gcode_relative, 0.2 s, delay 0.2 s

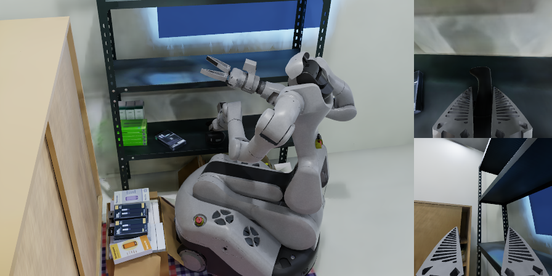R 416 -130 914, 92 18 34, 19 -98 0, 118. L 448 -353 437, 45 -53 -72, -80 -59 -7, 48. Camera -219 1467 1710, 30 -77 -56, -93 -37 0

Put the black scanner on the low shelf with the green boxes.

T1 G91 G1 X0.0 Y0.0 Z0.0 A0.0 B0.0 C0.0 S119.4
T2 G91 G1 X-0.2 Y0.1 Z-0.7 A0.0 B0.0 C0.0 S10.0
